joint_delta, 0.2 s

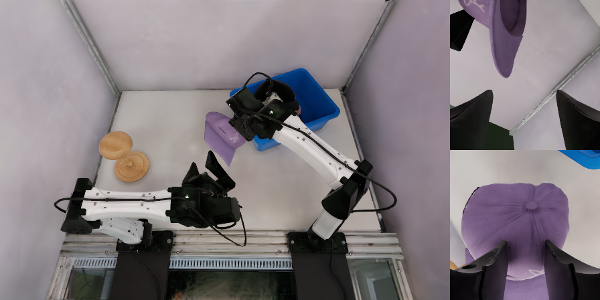R joints 46 97 104 -64 25 82, 319 -34 282, 65 7 -75, -50 -71 -49, 35. L joints -88 77 67 -60 -67 67, 177 78 301, 93 -10 -37, -18 74 -65, 70. Camera -177 -7 965, 51 3 -86, 1 -100 -3

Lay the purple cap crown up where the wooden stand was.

R505528516537471516465 L493493509502475507499
